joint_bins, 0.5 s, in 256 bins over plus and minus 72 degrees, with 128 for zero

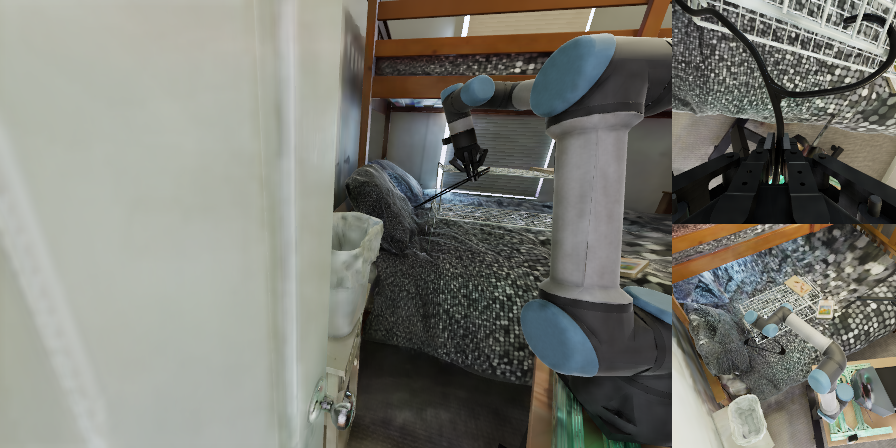R joints -172 -72 70 -75 -110 7, 556 135 352, -15 -36 -92, 9 -93 35, 6. Camera -422 518 500, 94 9 -34, 10 -99 3

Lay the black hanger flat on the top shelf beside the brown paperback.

131 124 136 125 115 121 0
